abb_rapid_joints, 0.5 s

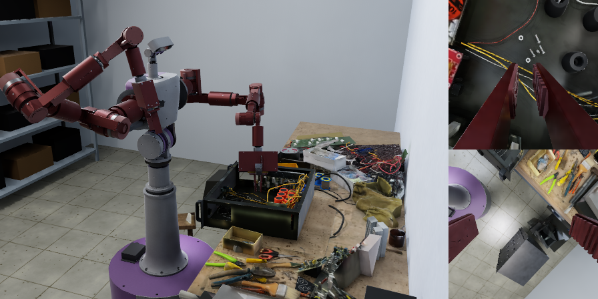R joints 80 26 -27 -108 125 113 2, 262 -470 413, 26 -1 -97, 64 -75 18, 92. L joints -3 92 9 -76 -91 60 -9, 519 -95 63, 13 -35 -93, -94 -34 0, 14. Camera 946 -1676 835, -32 88 -34, 94 34 0
T_ROB_R: MoveAbsJ [79.8,25.5,-27.2,-108.2,125.0,112.8,2.5], vmax, fine, tool0;
T_ROB_R: g_MoveTo 92.0;
T_ROB_L: MoveAbsJ [-2.6,92.4,9.5,-76.2,-91.4,59.7,-9.1], vmax, fine, tool0;
T_ROB_L: g_MoveTo 13.8;

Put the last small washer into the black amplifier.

T_ROB_R: g_MoveTo 91.3;
T_ROB_L: MoveAbsJ [-10.5,84.2,4.0,-82.6,-98.7,71.7,-6.8], vmax, fine, tool0;
T_ROB_L: g_MoveTo 13.3;
